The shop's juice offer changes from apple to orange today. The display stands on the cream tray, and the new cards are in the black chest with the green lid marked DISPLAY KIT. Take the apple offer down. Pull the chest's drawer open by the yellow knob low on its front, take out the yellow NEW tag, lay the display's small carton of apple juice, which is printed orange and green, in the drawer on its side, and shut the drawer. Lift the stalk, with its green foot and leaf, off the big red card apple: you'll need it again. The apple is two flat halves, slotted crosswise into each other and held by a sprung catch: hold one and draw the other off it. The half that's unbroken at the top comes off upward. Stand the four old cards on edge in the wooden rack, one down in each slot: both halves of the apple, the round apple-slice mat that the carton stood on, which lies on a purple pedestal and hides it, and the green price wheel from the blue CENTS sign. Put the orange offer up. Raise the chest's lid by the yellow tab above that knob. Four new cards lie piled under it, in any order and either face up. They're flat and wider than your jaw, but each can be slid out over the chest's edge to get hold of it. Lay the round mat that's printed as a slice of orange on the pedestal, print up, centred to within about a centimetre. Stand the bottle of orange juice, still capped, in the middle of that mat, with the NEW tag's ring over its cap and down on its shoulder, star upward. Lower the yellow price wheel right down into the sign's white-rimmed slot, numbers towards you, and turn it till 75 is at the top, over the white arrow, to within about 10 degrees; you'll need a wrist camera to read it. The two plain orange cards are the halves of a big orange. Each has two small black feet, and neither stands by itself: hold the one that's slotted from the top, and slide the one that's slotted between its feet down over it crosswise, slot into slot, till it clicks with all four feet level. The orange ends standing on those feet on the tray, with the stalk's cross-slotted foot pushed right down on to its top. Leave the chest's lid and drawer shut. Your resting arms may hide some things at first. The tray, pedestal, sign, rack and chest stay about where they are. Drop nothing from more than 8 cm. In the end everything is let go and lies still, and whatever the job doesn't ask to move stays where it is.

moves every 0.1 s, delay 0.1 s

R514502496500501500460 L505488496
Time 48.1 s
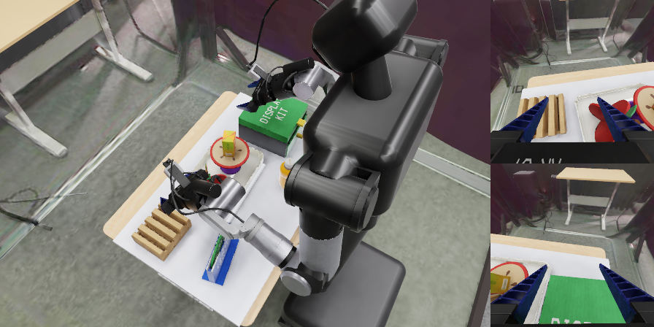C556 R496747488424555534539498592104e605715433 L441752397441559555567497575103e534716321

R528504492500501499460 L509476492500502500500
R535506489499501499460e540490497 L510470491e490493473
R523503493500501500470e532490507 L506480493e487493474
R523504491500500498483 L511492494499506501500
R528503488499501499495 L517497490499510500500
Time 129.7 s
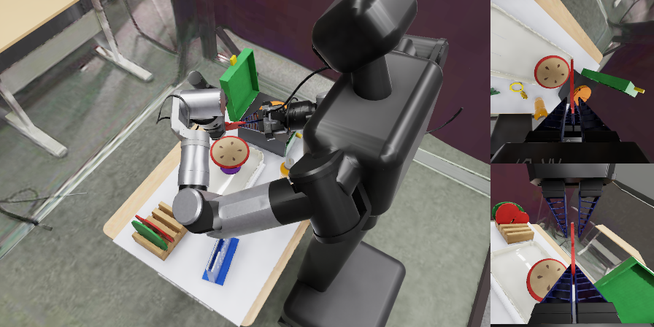C556 R492734444404526505491452587006e623703456 L480727439510587548491452588018e474683343

L500500500500500500488
L500500500500500500495
L500500500500500500495
L500500500500500500495
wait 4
R500500500500500500520
R500500500500500500520
R500500500500500500514
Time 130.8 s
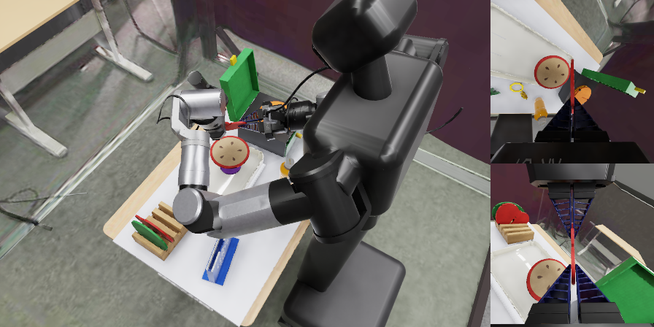C556 R492734444404526505491452587017e623703456 L480728439510587548491453588006e474683343

hold
hold
hold
hold
R515497500500500500540
R529493500499501499540
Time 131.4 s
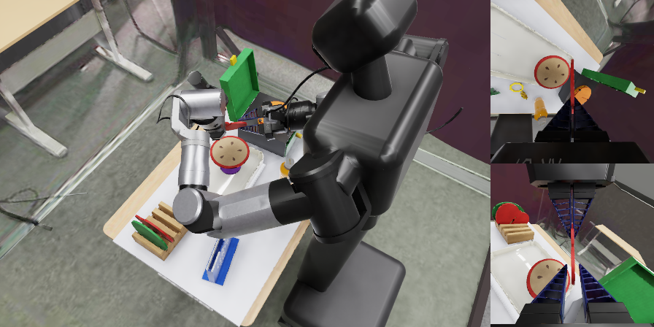C556 R494733444403525504491451587040e625701455 L480728439510587548491453588006e474683342

R534494501499501499540
R523499508497504497540 L491503488498503503495
R515508515494508493531 L482506476496506505495
R511507516493509493515 L478508471494506505495
R509507515493508494500 L479508471494506505495
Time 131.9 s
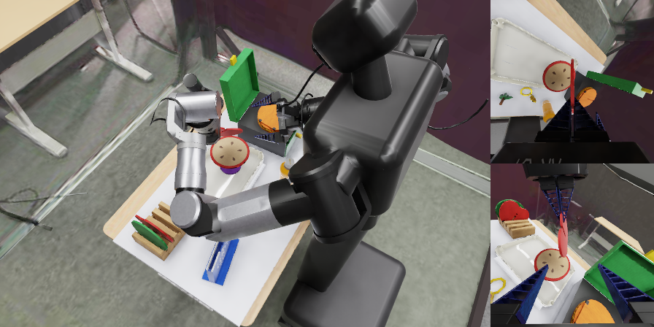C556 R505733447406533510495458591101e634696455 L476729433509589544499456590006e473682340

R509508516493508494500 L479508471494507505495
R508508517494509494500 L479508471494507504495
R508507517494509493500 L479508471494506505495
R508507516493508493500 L479508470495506505495
R508507516494508494500 L480509470495507505495
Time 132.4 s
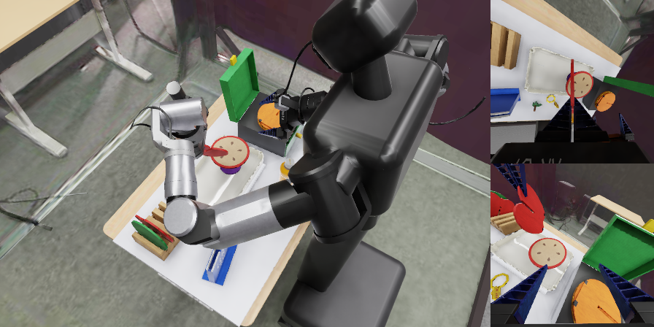C556 R510739456414547519506472596102e633695457 L464733417504594534517466593006e471677332

R508508517494508494500e497501502 L479509470494507505495
R508508517494509494500 L479508471494507505495
R508507517494509494500 L480508471494506504495
R508507516493508494500 L480508470494506504495
R508507518494508494500 L479509469494507505495
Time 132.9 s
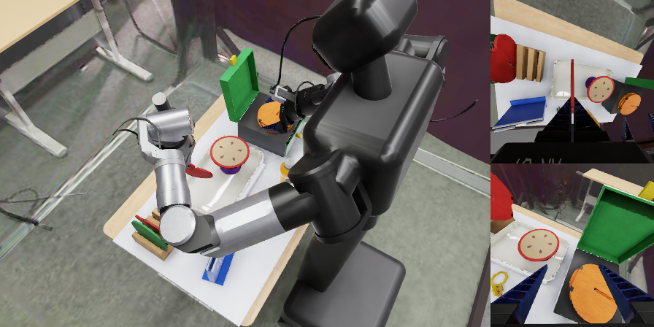C556 R515743464424560525518483597102e630696460 L453736403499597524532477592006e470674326

R508507517494509493500 L479509470494507505495
R508508517494509493500 L480508470494506505495
R508508518494509494500 L479508470494506505495
R509509518494509494500 L479508470494507505495
R509508518494508493500 L480509470495506505495
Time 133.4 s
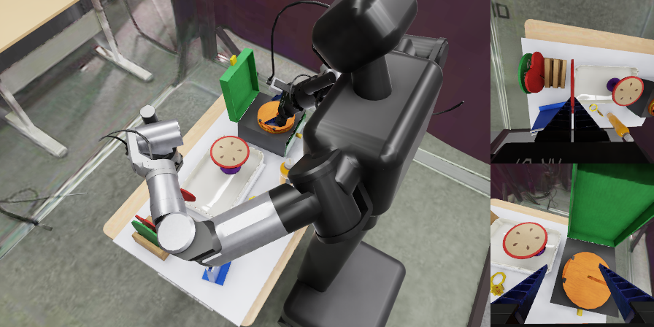C556 R519747471435571527530491595102e627696464 L443739389493599516545489589006e470671320

R509508518494508493500 L480509470495506505495
R508508519494509493500 L480510470494507505495
R511511521492511492500 L487518481496504503495
R512511524491512491500 L494526490
R507506517495508494500 L500518495
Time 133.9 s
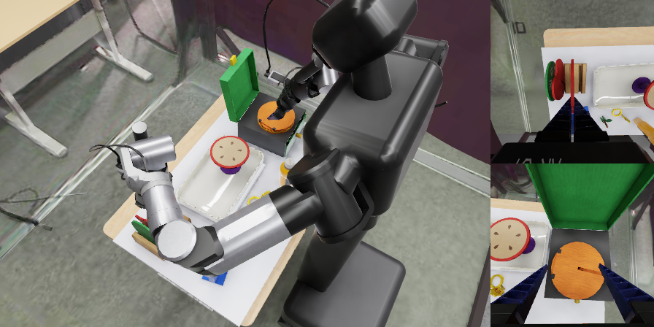C556 R525753479450583525544500590102e622695468 L433746378486599509554500584006e470670316

R501501509500503499500 L500516497
L500518499
R502501500 L502520497
L501511498e503510502
L501509499e503509502
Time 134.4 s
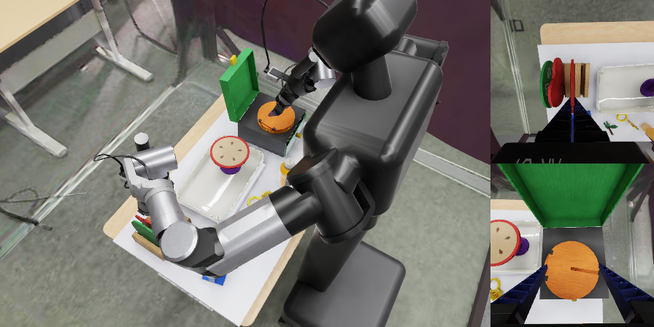C556 R526753482453585526548500588102e620695470 L433754377486599509554500584006e472674316

L500510500
L500510498
L501509498
L501508499
L501508499
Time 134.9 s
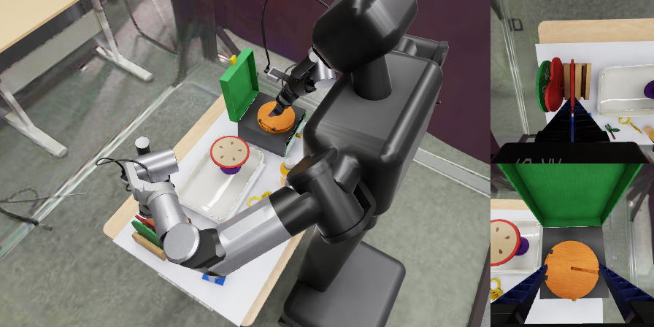C556 R526754482453585526549500587103e620695470 L433758377486599509554500584006e473677317

L500508498
L501507498
L501504499
L501502499
hold
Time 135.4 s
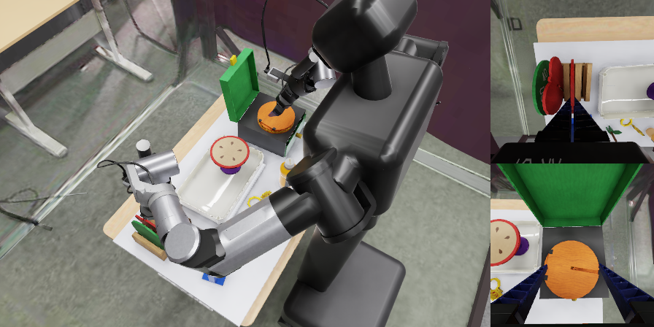C556 R526754482454585526549500587103e620695470 L433760377486599509554500584006e473678318

hold
hold
hold
L500501499499501500514
L500501500499501500513
L500500501500500500509
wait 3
L503481498
L506463497
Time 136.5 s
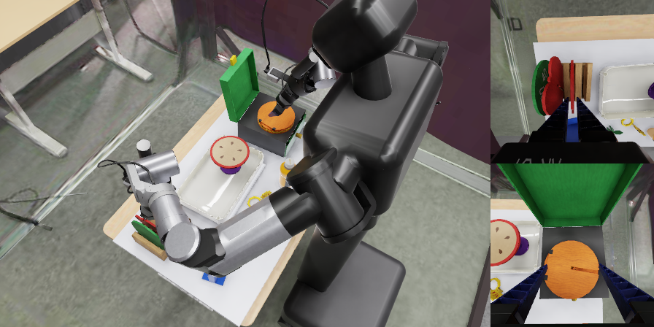C556 R526754482454585526549500587103e620695470 L434758376487599508554500584017e473678316

L510469511508497501510
L516483524515495500510
L521498524516494498505
L520503524516493499500
L521508523516493498500
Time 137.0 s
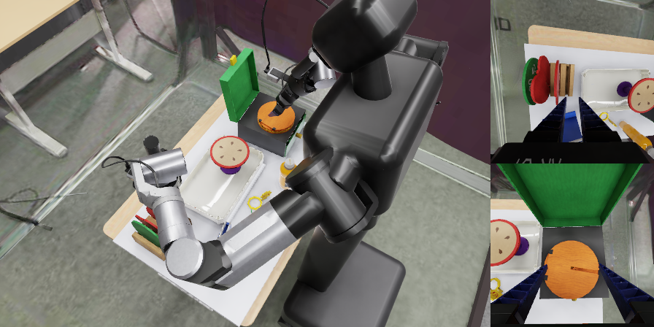C556 R526754482454585526549500587103e620695470 L441750385486595527547482587027e476676309

L520510522516494497500
L520512522516493497500e522524487
L521513521516493497500e525526488
L522513520516493497500
L521513519516492497500
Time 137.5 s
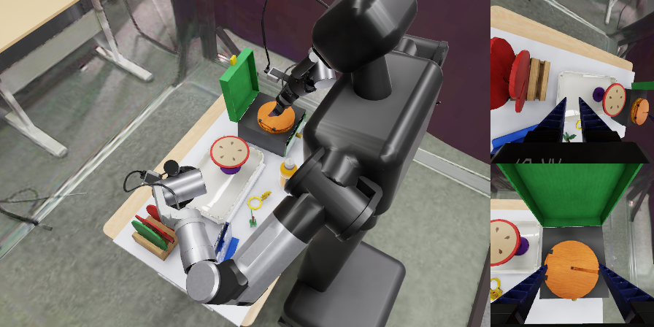C556 R526754482454585526549500587103e620695470 L451755397484584553534455582027e486686302

L523512519516493496500
L523512517516493496500
L523511516516493496500
L524511515516492496500
L524511513516492496500
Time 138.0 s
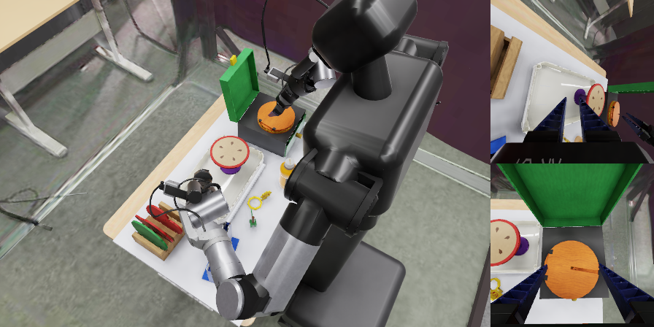C556 R526754482454585526549500587103e620695470 L462760407480565573520429568027e501697298

L526512512515492496500
L527511512515491496500e536517503
L529510512515491496500
L530509511514491496500
L532508511514491496500
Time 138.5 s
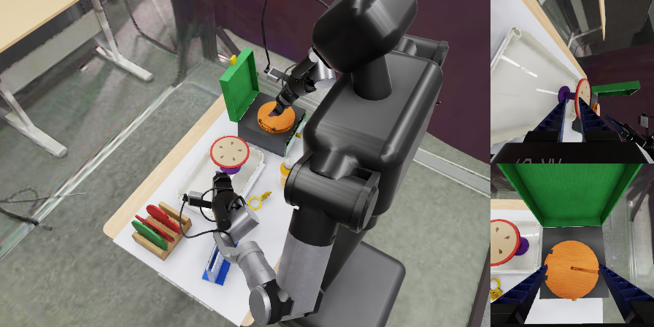C556 R526754482454585526549500587103e620695470 L475764414471542586507411546027e518706298

L531507510513492496500
L528508508510493497500
L522505507508494498500
L513503504504497498500
L510503502503498498500
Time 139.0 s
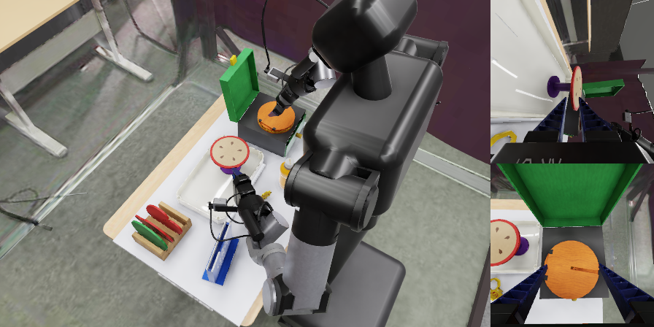C556 R526754482454585526549500587103e620695470 L488766419460526588497404527027e524709302

L510501503505497499500
L512502504504498499500
L509502503503498499500
L508501503503498499500
L508502502503499499500
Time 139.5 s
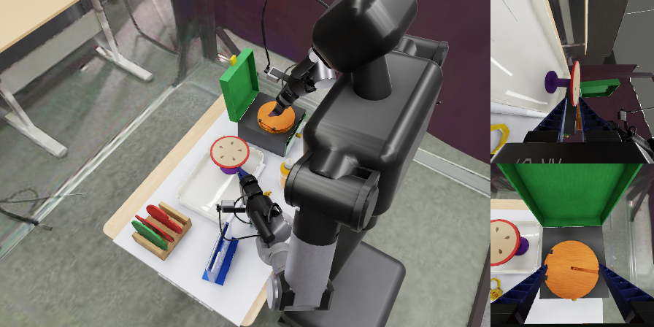C556 R526754482454585526549500587103e620695470 L492766420457521588494402520027e527711304

L507501502503499499500
L507501503502498500500
L506501503
L503502500
hold
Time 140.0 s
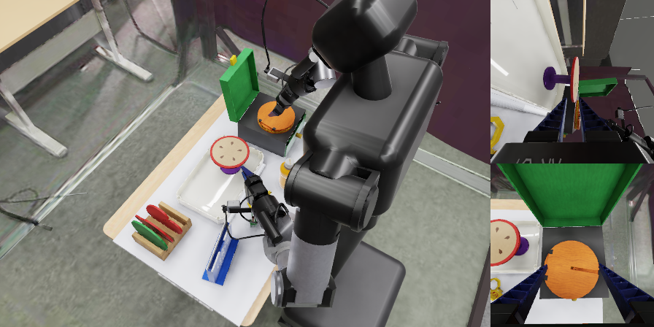C556 R526754482454585526549500587103e620695470 L495766421455518587493402516027e529712307

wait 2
L494502510501500500500
L489504518
L492501516
L493502512
L492503513
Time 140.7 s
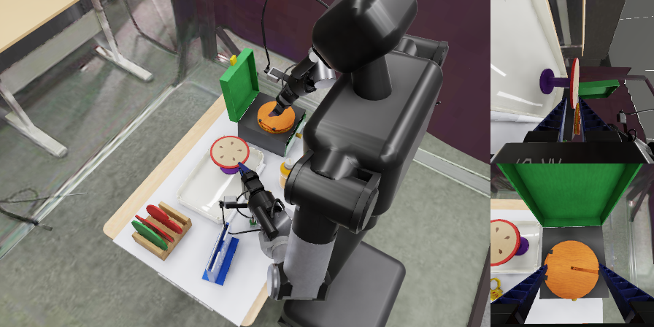C556 R526754482454585526549500587103e620695470 L492767426455517587493401516027e527714311

L493502513
L497491507500500499473
L499480502500500499473
L499483500500499500487
L499496499500499500495
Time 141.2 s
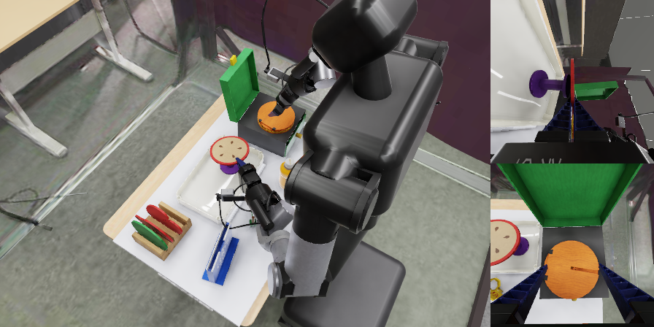C556 R526754482454585526549500587103e620695470 L490763430455517587493402516006e528714312

L500499501501500499495
L500500501500500500495
hold
hold
hold
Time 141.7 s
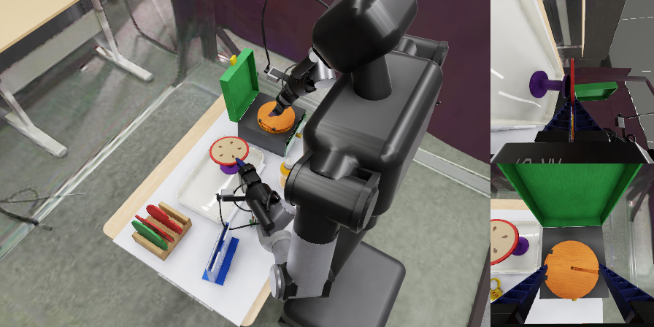C556 R526754482454585526549500587103e620695470 L490763429454518587492402516006e529714311

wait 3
L500492501
L500485501
L487483496497505502495
L473486491493511504495
L472488492494509504495
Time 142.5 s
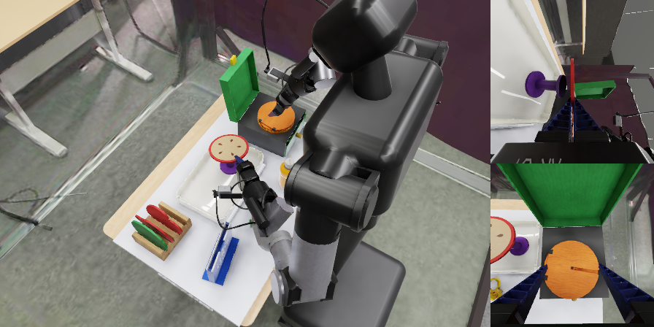C556 R526754482454585526549500587103e620695470 L487759429459521589495402521006e528712308

L475486494493509504495
L474486491490511504495
L475485492493507505495
L477486492492508505495
L475488488488511505495
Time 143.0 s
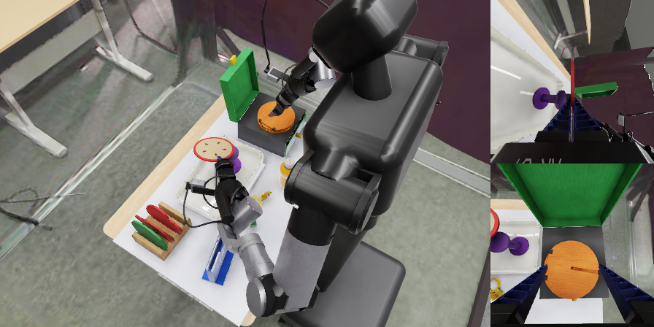C556 R526754482454585526549500587103e620695470 L475753424473532591506407535006e514706302

L478487492493506504495
L483490492491505503495
L480492486485508504495
L471485484485509507495
L476488484484508506495
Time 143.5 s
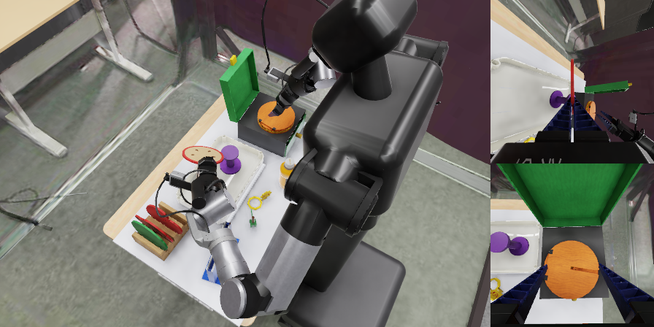C556 R526754482454585526549500587103e620695470 L464749417483551584519417553006e500698299

L478491482483507506495
L479490482483507506495
L481492481483506506495
L482492481483506506495e480482508
L483494479483506506495
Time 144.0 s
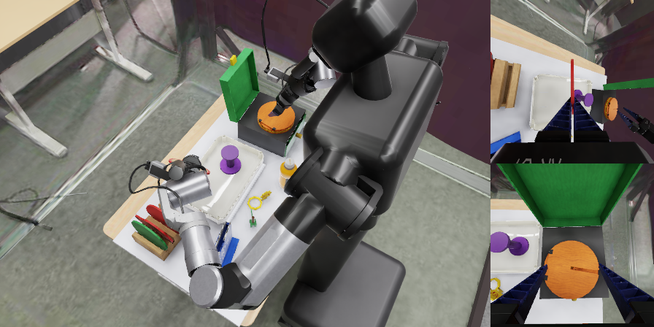C556 R526754482454585526549500587103e620695470 L453745406487576564535444575006e485684301

L481493478483505506495
L483495477482505506495
L484495477482505506495
L483496476482505506495
L482497475483505506495
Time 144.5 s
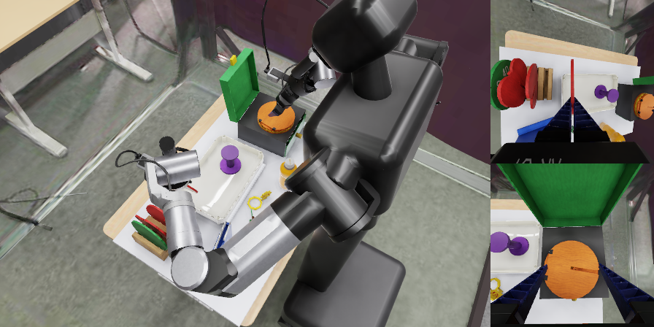C556 R526754482454585526549500587103e620695470 L446743395484590540547471584006e477677306

L483497475483504507495
L484497474482504507495
L489509483488503504495
L493522492494501502495
L498518496497500500495
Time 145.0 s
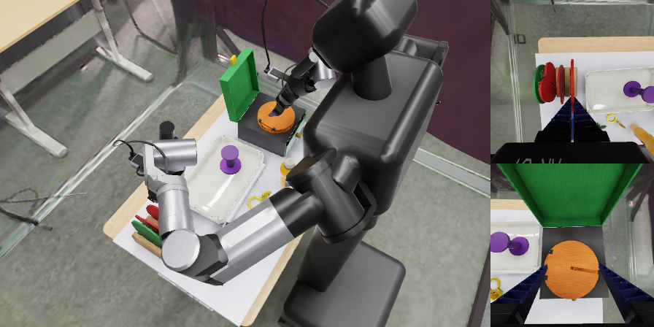C556 R526754482454585526549500587103e620695470 L439745384476596517554499584006e473673312

L500515498
L499516500
L500518498
L499510499
L499508499e503508501
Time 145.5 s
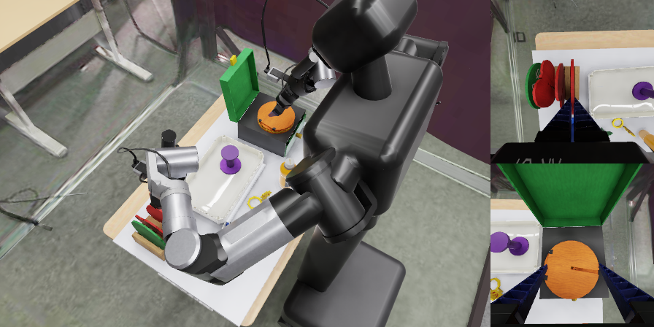C556 R526754482454585526549500587103e620695470 L439753383476596515554500584006e474677313

L499508500
L500509498
L499507499
L500508499
L499507499
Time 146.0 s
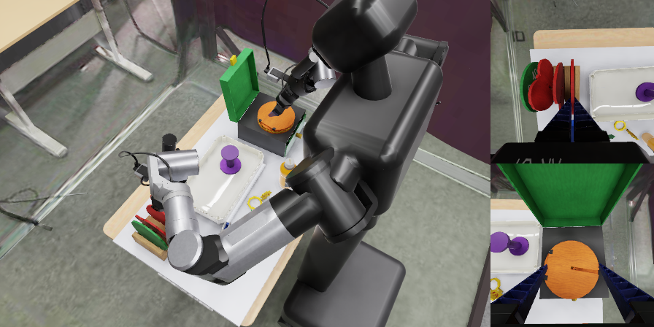C556 R526754482454585526549500587103e620695470 L439757383476596515554500584006e475679314

L499507499
L499505499
L500503499
hold
hold
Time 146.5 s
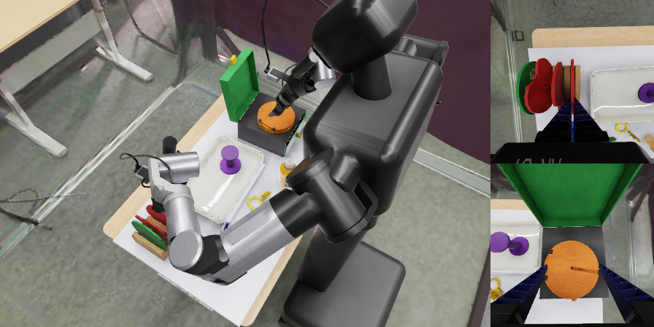C556 R526754482454585526549500587103e618695470 L439759383476596515554500584006e475680314

hold
R487505506498500497477 L499500500500500500514
R474511511497500495477 L499500500500500500513
R478506510499500497488 L500500500500500500509
R480508509498500496500 L503490499
R474512511497500494500 L505481497
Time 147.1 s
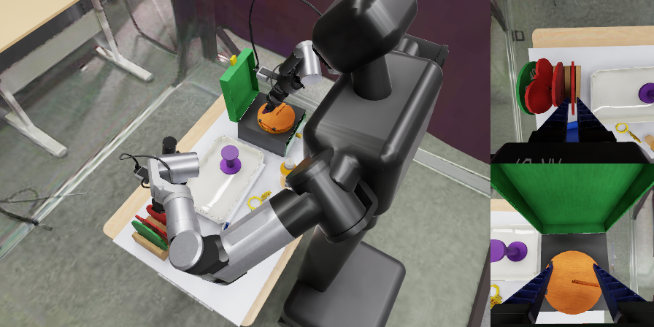C556 R518757485458588523549500587080e610697473 L439759383477596515554500584017e475680314

R480507510499500497500 L502484498
R494510503 L503484498
R502517499 L505478497
R506513497 L503484499
R509505496 L500494501
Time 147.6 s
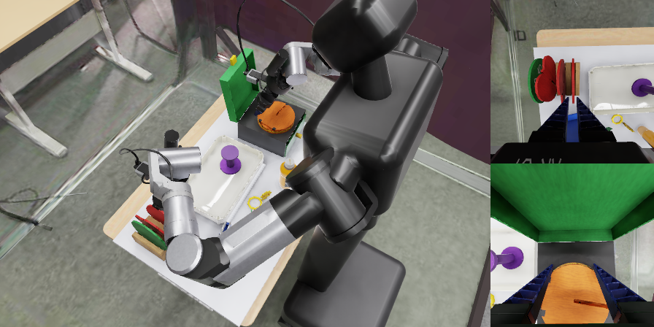C556 R513763488461590522549500587080e602698473 L441750381477596515554500584017e474676311

R512500493
R516499492
R518500491
R519501491
R519501491
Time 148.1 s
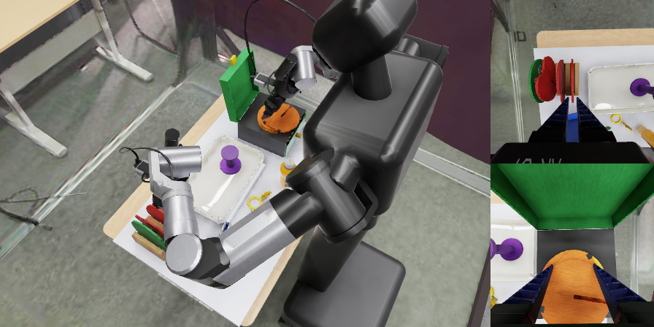C556 R520763484461589522548500587080e608698472 L441750382477596515554500584017e474676311

R518501491
R512501494
R503495498
R499490501
R497488502
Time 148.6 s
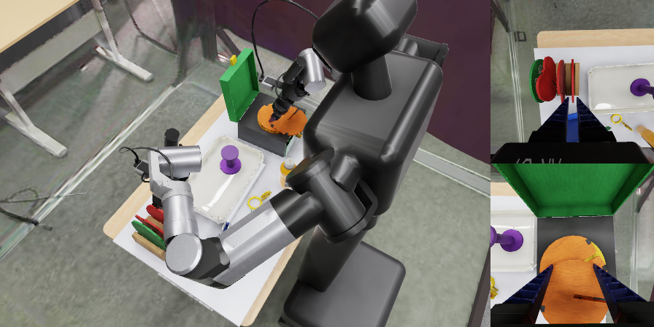C556 R525762480462590521548500587080e614697470 L441749382476596515554500584017e474676311

R498490502e497501500
R498492502e497502499
R498493501
R498493501
R497492501
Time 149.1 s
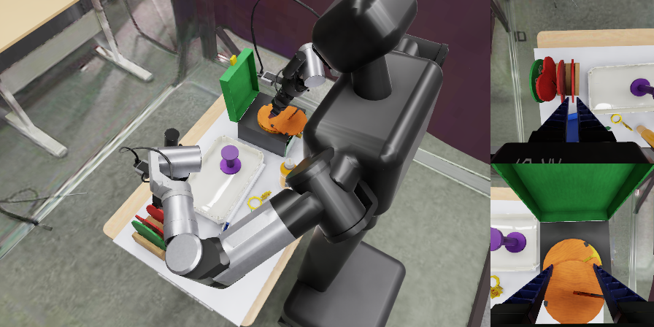C556 R525758481462590521549500587080e613697471 L441749382476596515554500584017e474676311

R498494501
R499497501
hold
hold
hold
R502500495497504506460
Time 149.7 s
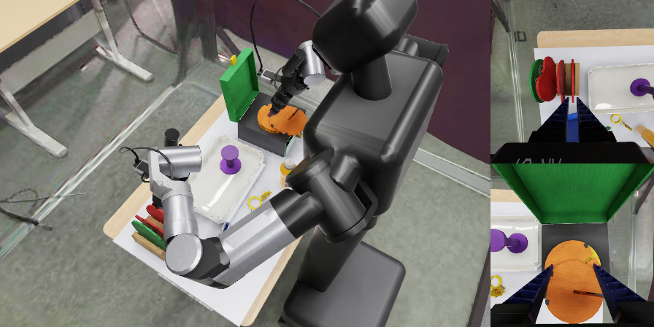C556 R524756481461590521548500587080e613697471 L441749382476596515554500584017e474676311

R504501490494508513460
R508502487493510515462
R508500486493510515482
R509499486492510515493
R510499486492510514500
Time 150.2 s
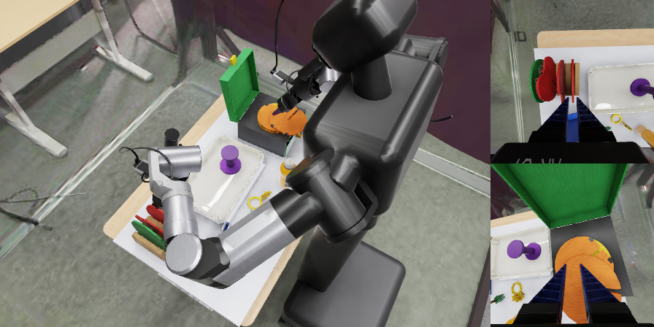C556 R526756476443580519558522578028e628697460 L441749382476596515554500584017e474676311

R511499487492510513500
R512498486491510514500
R514499486491511514500
R515500486491511513500
R515500486491510513500
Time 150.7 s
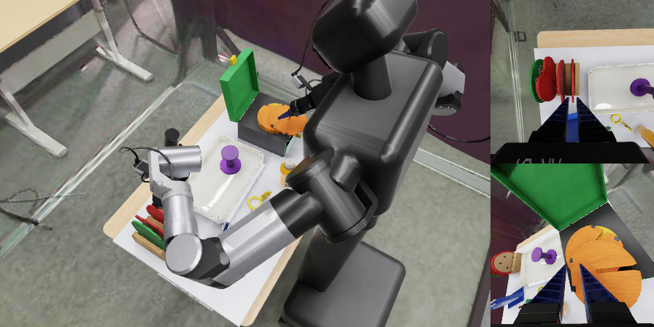C556 R531754468426563521561552560028e644692439 L441749382476596515554500584017e474676311

R517500486491510513500
R519501485490511512500
R519502485490511512500
R520502485490510513500
R522503485490510512500
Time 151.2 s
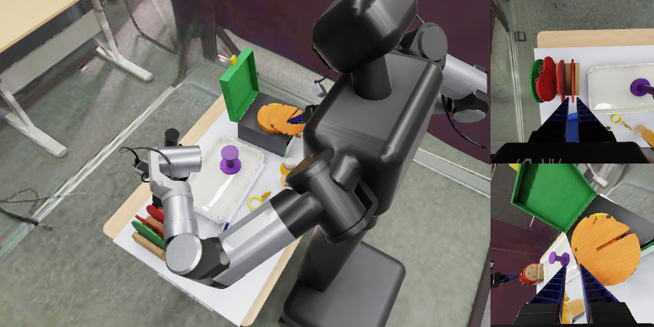C556 R539752461415546527553576538028e653683429 L441749382476596515554500584017e474676311

R523505486489510512500
R523505487489509512500
R523509490489508511500
R523512493489509512500
R519515498490508512500
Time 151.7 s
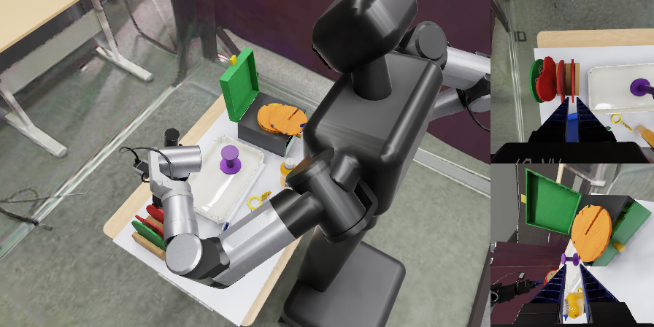C556 R548753456412532534539591515028e655678431 L441749382476596515554500584017e474676311

R515516501492505509500
R510513503494504507500
R507511503495503506500
R504509503496502505500
R503507504497502504500
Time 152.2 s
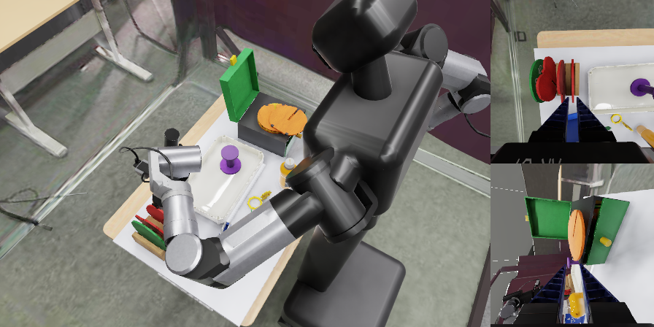C556 R554759458411522539524597499028e652684435 L441749382476596515554500584017e474676311

R502506504497502503500
R502506503498502503500
R502506503498502504500
R502506503497501503500
R501504502
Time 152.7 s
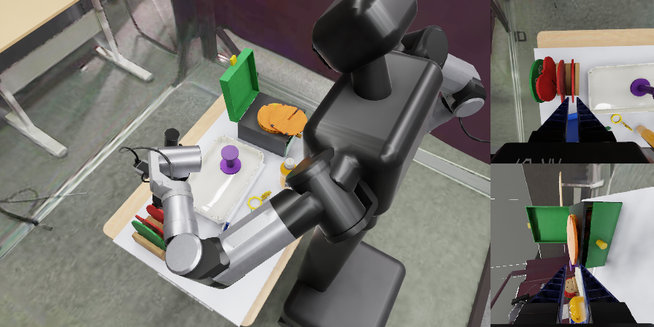C556 R556762460411518541516598493028e649688436 L441749382476596515554500584017e474676311

hold
hold
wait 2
R489502506
R480504512
R483501511
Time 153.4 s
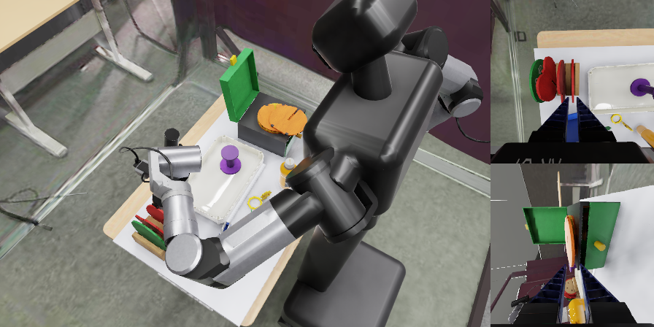C556 R552763463411519541517598492028e647690437 L441749382476596515554500584017e474676311

R486501507
R486502506
R486501507
R492490504500500500472
R497479501500500500472
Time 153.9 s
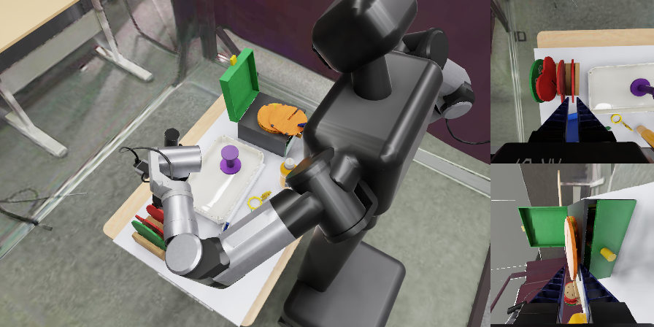C556 R546763466411518541517598492021e645692438 L441749382476596515554500584017e474676311

R500484500500500500486
R502498500500500499494
R501500500500500500494
R501500500500500500494
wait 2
R500493500 L510495505502508501508
R500485500 L520491510504516501508
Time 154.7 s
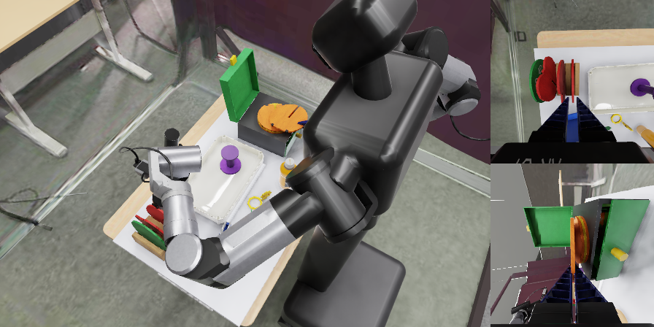C556 R546758466411518541517598492006e647689438 L441749382476596516556500583019e474675310

R497486495507496502494 L526490512505519500500
R494491489514492504494 L526489511505519500500
R493496487515490504494 L525489511505518500500
R492496488515490504494 L525489511506518500500
R492496488516490504494 L525490511506518501500
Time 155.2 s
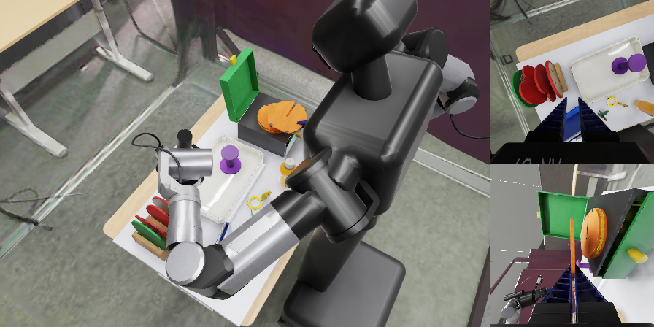C556 R544753461406507533511599512006e646690440 L454743388484594532580494559025e476672304

R493496488515491504494 L525490510505518501500
R493496488515491504494 L526489511505518500500
R492496487516490504494 L524489511505518500500
R492495488515490504494 L525489511505518500500
R492495488515490504494 L525489511506518500500e503502497
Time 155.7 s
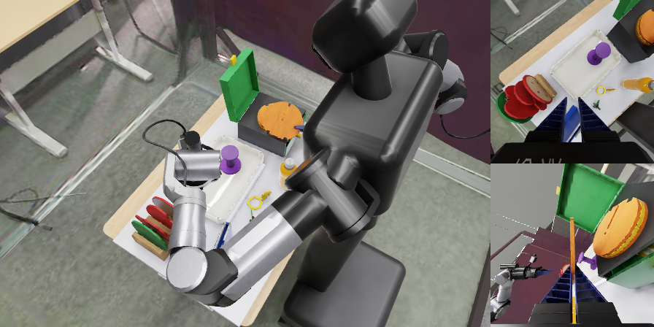C556 R540750454401492513498590543006e640695445 L468737394498589545597490524025e477669301

R493495488516490504494 L525489511506518500500e502503498
R493496488515490504494 L525489511505518500500
R492496488515490504494 L525489512505518500500
R492495487516490504494 L525488513506518500500
R493495487516490504494 L525488512506518500500
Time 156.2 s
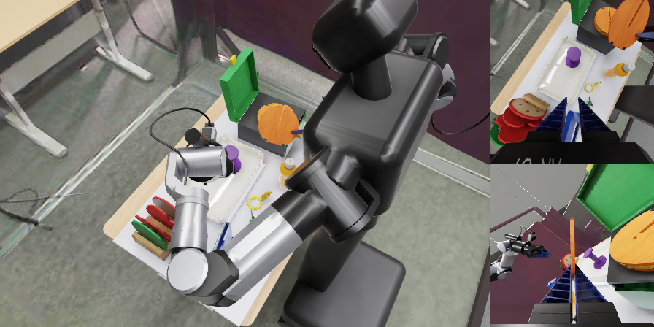C556 R536748448401485493484575564006e636697450 L479732399512585551599490493025e477669301

R493495488515490504494 L525488512506518500500
R492495488515490504494 L525488513506518500500
R492494488515490504494 L525489512505518501500
R492494487515490504494 L524489511505518501500
R493494487516490505494 L525489511505518500500
